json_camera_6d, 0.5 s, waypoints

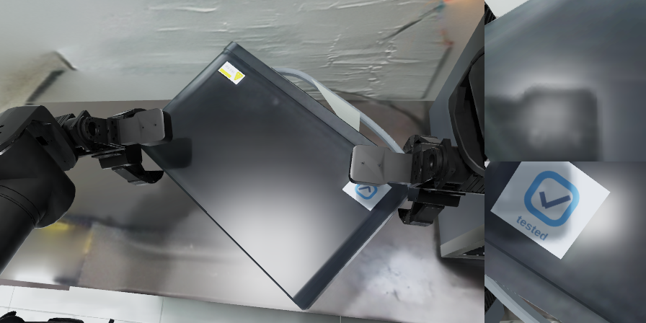R 275 37 664, 8 15 99, 12 -98 14, 86. L -165 -23 775, 35 7 93, 12 99 -12, 86. Camera 883, -18 -34 -92
{"right": {"position": [0.275, 0.037, 0.664], "rotation": [-0.990, -0.104, 0.095, 0.116, -0.984, 0.137], "gripper": 0.086}, "left": {"position": [-0.165, -0.023, 0.775], "rotation": [0.930, -0.152, -0.336, 0.119, 0.986, -0.116], "gripper": 0.086}}

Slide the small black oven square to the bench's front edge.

{"right": {"position": [0.258, 0.009, 0.660], "rotation": [-0.995, -0.095, 0.041, 0.098, -0.992, 0.082], "gripper": 0.082}, "left": {"position": [-0.163, -0.007, 0.777], "rotation": [0.926, -0.168, -0.339, 0.124, 0.981, -0.148], "gripper": 0.082}}
